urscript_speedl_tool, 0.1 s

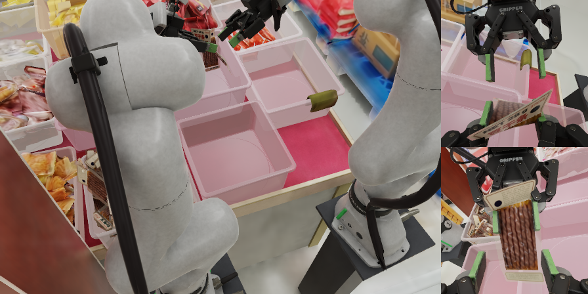R 20 735 897, -73 40 -55, -41 39 83, 70. L -30 737 878, 84 48 25, 44 -32 -84, 52. Camera 1113, 0 82 58, 100 0 0

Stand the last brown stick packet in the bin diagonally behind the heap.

speedl(in_tool([-0.025, -0.004, -0.120, 0.00, 0.00, 0.00]), a=5) # right
rq_move(41) # right
speedl(in_tool([-0.018, -0.056, -0.084, 0.17, -0.16, -0.26]), a=5) # left
rq_move(217) # left
